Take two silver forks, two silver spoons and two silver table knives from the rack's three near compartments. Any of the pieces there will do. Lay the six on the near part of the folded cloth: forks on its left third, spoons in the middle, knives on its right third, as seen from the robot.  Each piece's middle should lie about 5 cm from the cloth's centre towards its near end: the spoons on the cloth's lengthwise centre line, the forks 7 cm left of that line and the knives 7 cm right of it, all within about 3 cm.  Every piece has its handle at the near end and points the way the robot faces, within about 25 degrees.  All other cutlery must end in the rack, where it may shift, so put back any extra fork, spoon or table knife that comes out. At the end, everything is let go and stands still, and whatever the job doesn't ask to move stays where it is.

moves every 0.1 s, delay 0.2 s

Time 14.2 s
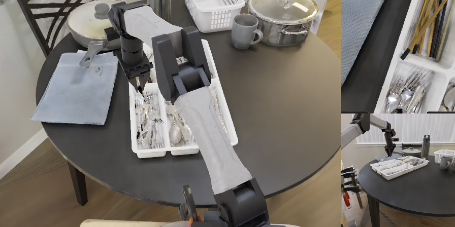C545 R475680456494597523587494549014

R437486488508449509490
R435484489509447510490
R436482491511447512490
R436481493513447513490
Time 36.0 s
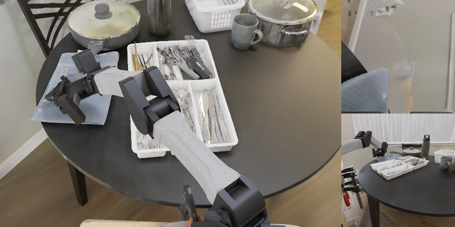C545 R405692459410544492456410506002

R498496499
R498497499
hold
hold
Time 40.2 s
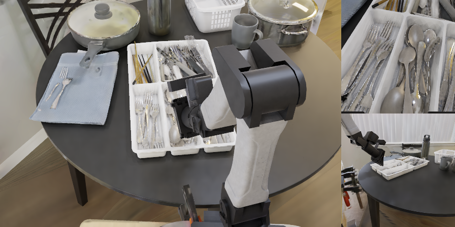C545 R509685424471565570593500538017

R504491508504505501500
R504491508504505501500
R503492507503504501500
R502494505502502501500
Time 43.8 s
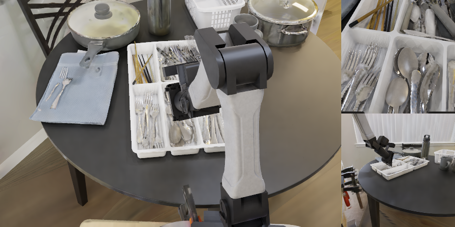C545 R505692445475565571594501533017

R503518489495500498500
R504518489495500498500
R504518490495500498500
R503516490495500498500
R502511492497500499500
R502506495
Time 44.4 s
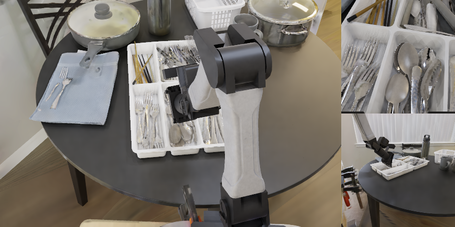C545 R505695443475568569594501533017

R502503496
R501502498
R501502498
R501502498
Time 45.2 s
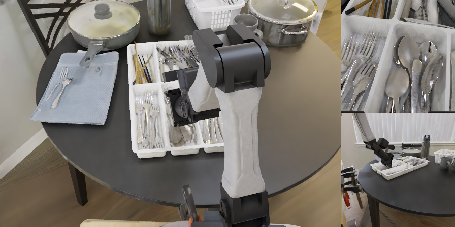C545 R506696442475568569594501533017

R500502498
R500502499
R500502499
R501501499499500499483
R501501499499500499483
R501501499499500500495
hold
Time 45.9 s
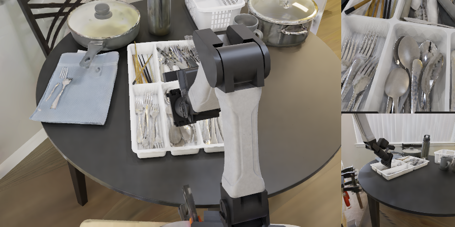C545 R506696442475568569594501533005

R500501499499500500495
R499495499
R499489499
R500478499
R501467499
R500454501
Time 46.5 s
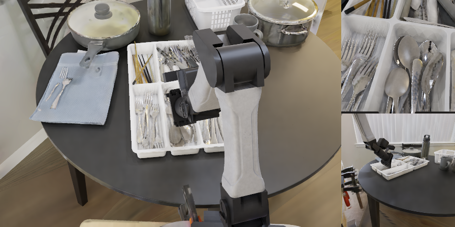C545 R506696442476569568594501533005

R498445505
R496446511505500501495
R496451515507500502496
R497463514507500502496
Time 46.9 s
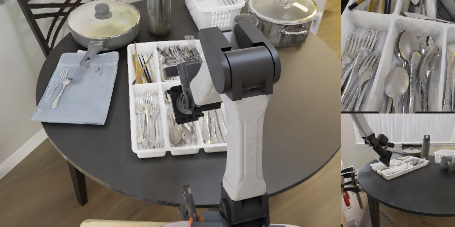C545 R507688438477573564595501533005

R497472512506500502496
R496474513506500502496
R495473515508500502495
R495471517509500502496
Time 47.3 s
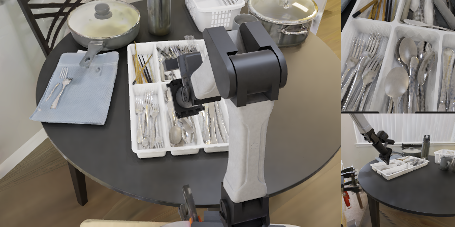C545 R507686438477574563595501533005

R495470519509500503496
R495472518509500503496
R496479514507500502496
R497490506504500501495
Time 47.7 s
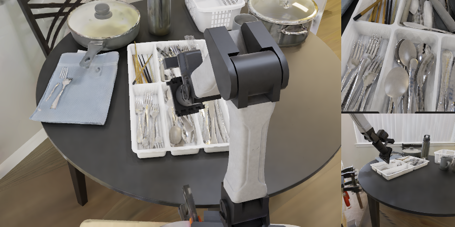C545 R507681440477571566595501533005

R499499502
hold
hold
hold
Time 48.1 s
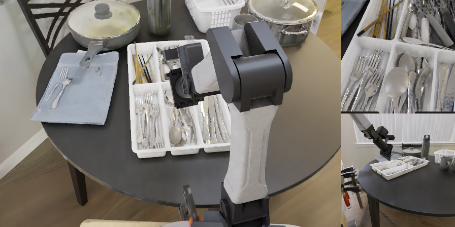C545 R506679442476569568595501533005

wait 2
R500502500
R500503499
R500503498
R501504498
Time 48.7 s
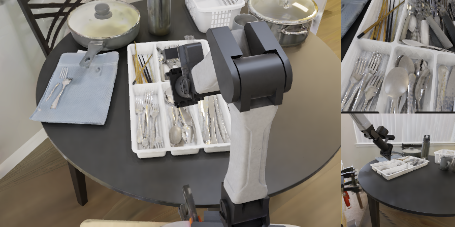C545 R506678442476568569595501532005

R501504497
R500504497
R496503500497500499495
R492503503496501499496
R480499510495503498496
R469497515493505497496
R456494520491508495496
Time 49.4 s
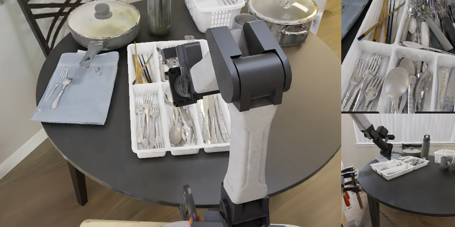C545 R504677444477568570595499532005

R451493521490511493496
R453497519490515491496
R459501515490518489496
R469508511491520487496
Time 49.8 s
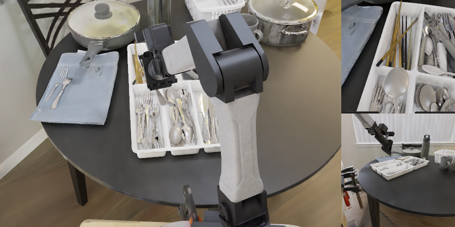C545 R484670456481568570596497529005

R475512510492522487496
R478518508493522488496
R478522508495522490496
R475530506497521495496
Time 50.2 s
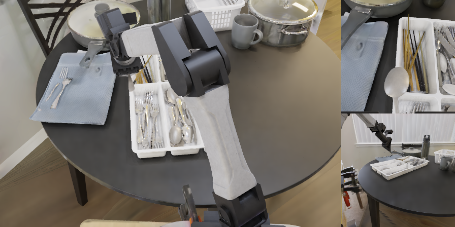C545 R467669465497570572599491513005

R472537505498520500496
R473540503498516505496
R473539503498513508496
R476535502498510510496
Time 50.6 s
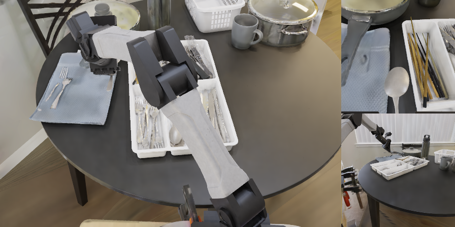C545 R456675470507568573600491498005

R474529504499507512496
R473525503499505514496
R468522503500502515496
R463520504501500517496
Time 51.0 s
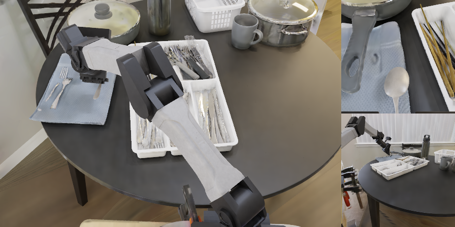C545 R447685472507568573599503489005

R459518505502498519496
R458514505503497520496
R458511506503496520496
R460508506503495519496
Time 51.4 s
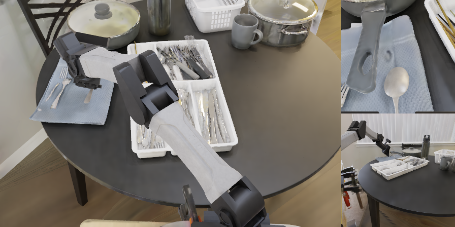C545 R438690474498566575598516488005

R462506506503495517496
R469505504502496514496
R474503502502496512495
R482503500501497508496
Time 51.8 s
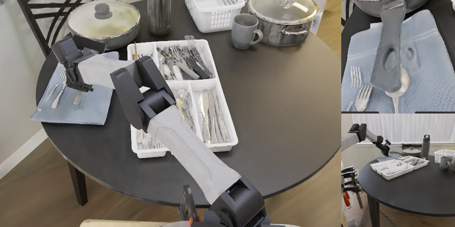C545 R430691476487562577595530492005

R487505499500497506496
R491508497498498504496
R493510496498498503496
R494510496497498502496
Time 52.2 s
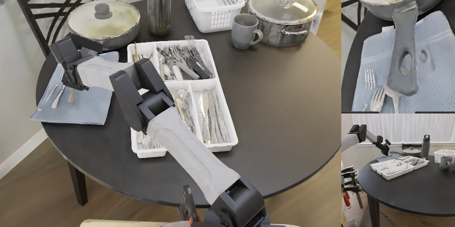C545 R427690477483559579593536494005

R494511496497498502496
R495511496497498501496
R497508496
R498503497
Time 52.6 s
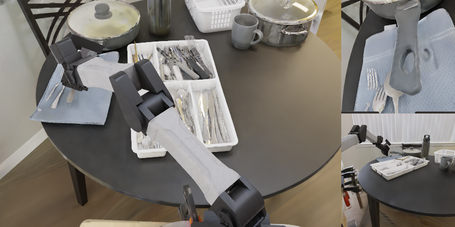C545 R426692477481560578593537495005

R499498499
R500496500
R501498499
R503502498
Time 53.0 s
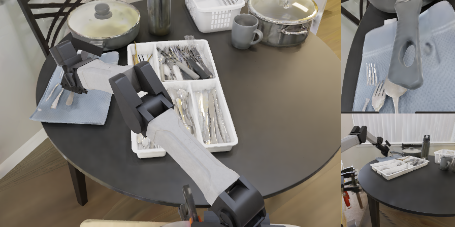C545 R424692476479559578592538496005

R503503498
R503503498
R502502499
hold
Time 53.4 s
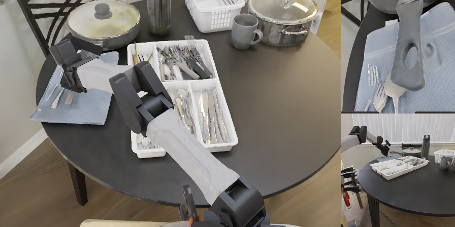C545 R425692476479560577593538495005

hold
hold
hold
hold
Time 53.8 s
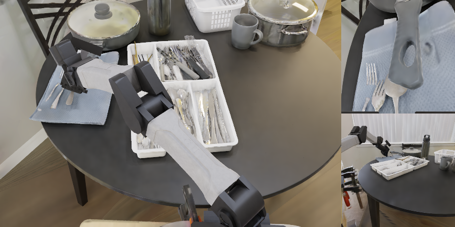C545 R425692476480561577593537495005

R501500500501501500514
R501500500501501500512
R501500500501501500511
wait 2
R500497502
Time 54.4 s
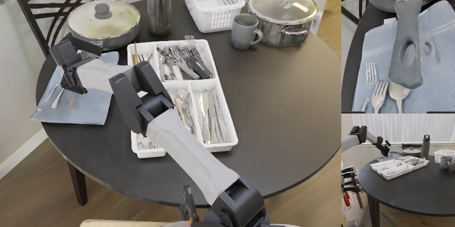C545 R425693476480561577593537495016

R499494503
R500480504502499501500
R502469503
R514462499499496495500
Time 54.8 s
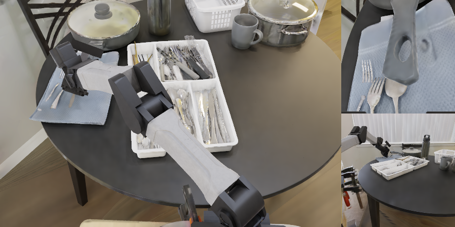C545 R426694475481561577593536494016

R524453496496494491500
R542449491492490485500
R555451486488487481500
R572466482482486479500
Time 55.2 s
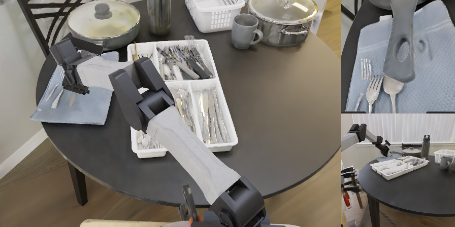C545 R429688473482565574595530497016

R580481479478486478500
R583498471474486479500
R582508463472486479500
R579510457470486482500
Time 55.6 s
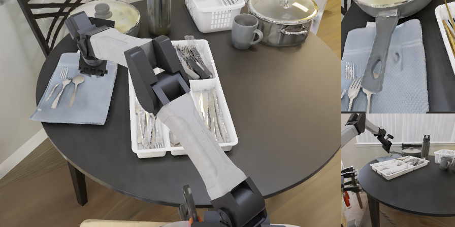C545 R450679472489576564599513501016

R575505457471486486500
R573496459472488490500
R573489462474489493500
R570484464476490495500
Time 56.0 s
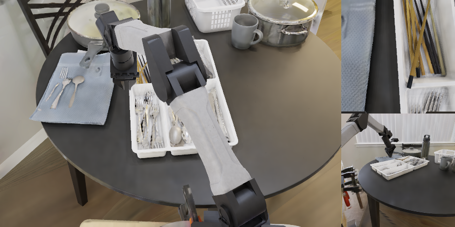C545 R474686462500592540600497508016

R567483464477491497500
R559484466479492499500
R551485467481492501500
R540485470484493502500
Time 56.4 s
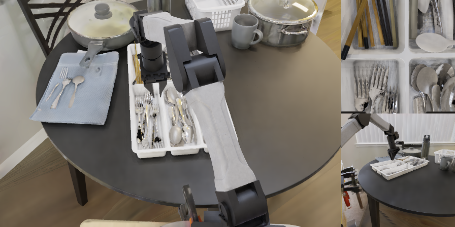C545 R493686456504597523599493512016

R532484474486494503500
R521483480490495503500
R514483484492495504500
R508483488495496504500
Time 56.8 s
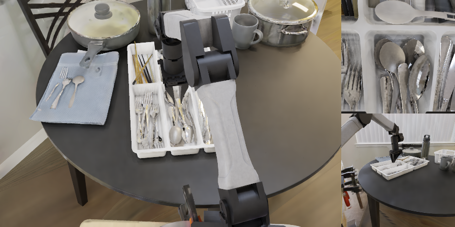C545 R507686450505600508599494515016

R504483490496497504500
R503483492497497503500
R502483493498498503500
R502483494498498503500
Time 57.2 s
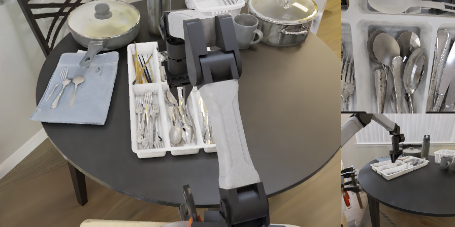C545 R509686448504600505598495517016

R502483494498498503500
R502485495499498503500
R502490498
R501496499
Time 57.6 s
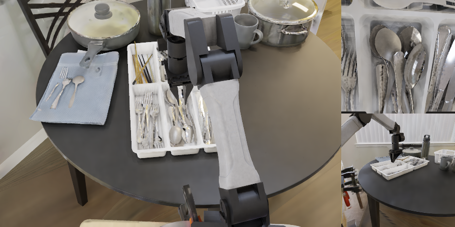C545 R509683447503600503598497518016

R500502499
R500504499
R500504499
R500504500
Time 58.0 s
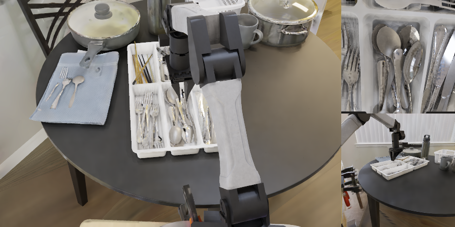C545 R509681447501600504598498519016

R500504500
R500504500
R500504500
R500504500
R500504500
R500503500
R500510501499501499500
R500517503498501499500
R500528504496501499500
R500537505494501498500
R500537507495501498500
R500530506497501499500
R500521506498501499500
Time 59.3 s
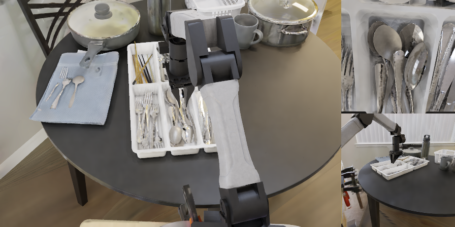C545 R509690446502600498598498519016

R500514508
R500514508
R500514506500501499500
R500515506
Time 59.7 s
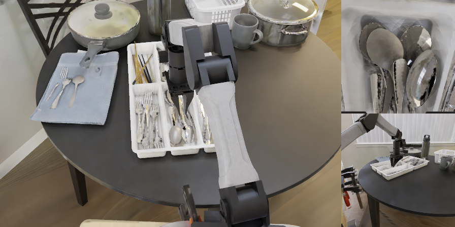C545 R509694446503600495598498519016

R500515506500501499500
R500514506500501500500
R500513507500501500500
R500512507
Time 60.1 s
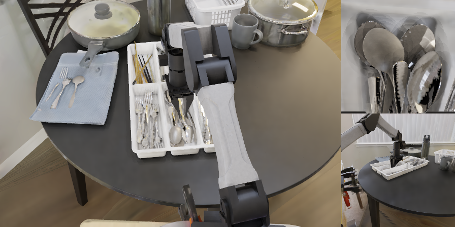C545 R510698445504600493598498519016

R500510506
R500508506
R500507506
R500507506
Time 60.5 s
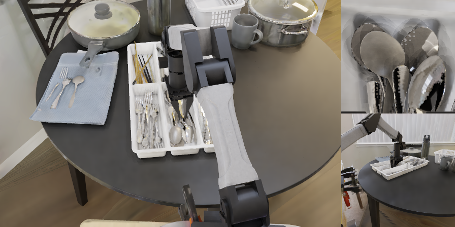C545 R509699446504600493598498519016

R500507506
R500507506
R500506505
R500503504
R500501504
R500501503
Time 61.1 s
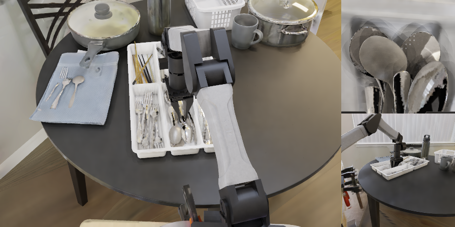C545 R510700446504600492598498519016

R500501502
R500501502
R500501502
R500501502
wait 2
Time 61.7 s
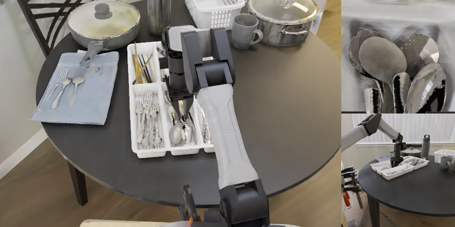C545 R510700447504600493598498519016

R500500501500500500484
R500500500500500499484
R500500500500500499494
R499500499499500499494
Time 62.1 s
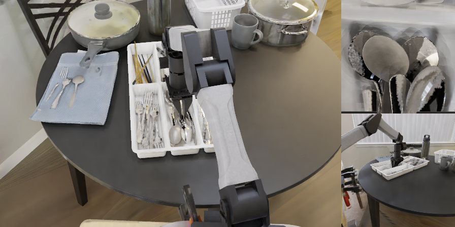C545 R510700448503600494598498519006

R499500498499500500494
R499493498
R499486496
R500474494
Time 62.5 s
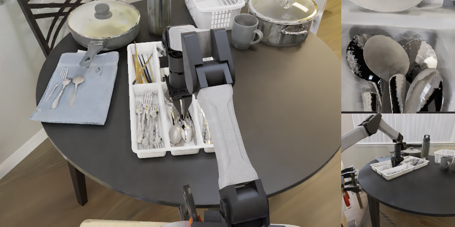C545 R510700448503600494598498519006

R501462491
R501449485
R502436481
R501434483
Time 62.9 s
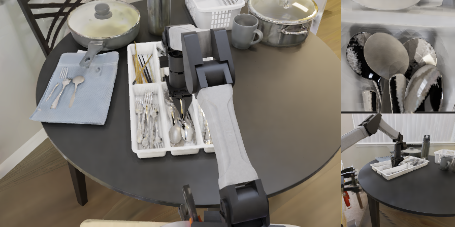C545 R510699447504600492598498519006

R501440484
R501458485
R502474483
R503481483496500499494
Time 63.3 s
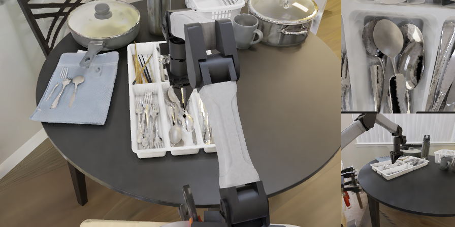C545 R510686447503600497598498518006

R502482485497500499494
R502481487
R502481487
R502481490
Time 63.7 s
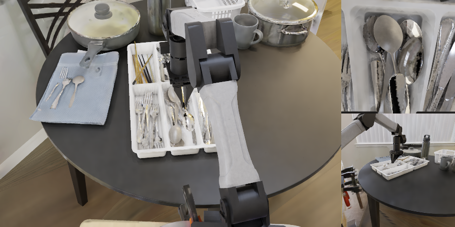C545 R510686445503600494598498518006

R500483496
R499489500
R500496500
hold
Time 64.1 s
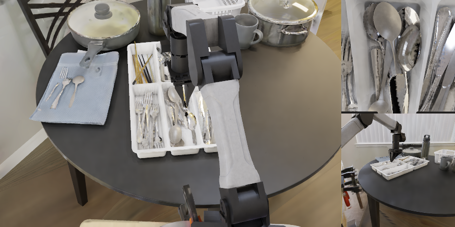C545 R511681443503600494598498518006

R499503500
R499503500
R499503500
R499503500
R499503500
R500503500
R500503500
R500503500
R500502500
R496502501500497500494
R493501502501494501494
R483499505504486503494
R475497509506478505494
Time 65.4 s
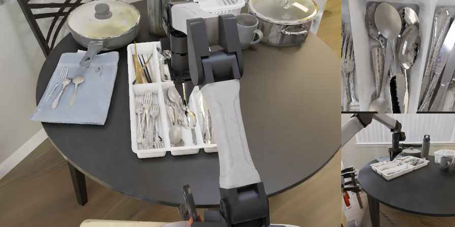C545 R510680443503600494598498518006

R464495515510467507494
R456492521514460509494
R451489526517455511494
R448484530520453511494
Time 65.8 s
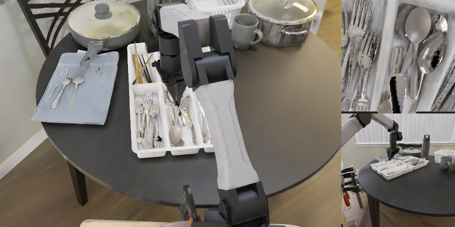C545 R501681442502600497591500542006

R448480532521452511494
R448477533523452510494
R447476533524451508494
R446475534525451507494
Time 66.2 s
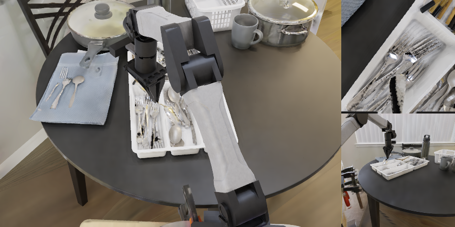C545 R485680446492599508563499578006

R445476533525451505494
R444476533526452504494
R444476534527452503494
R443477536529453502494
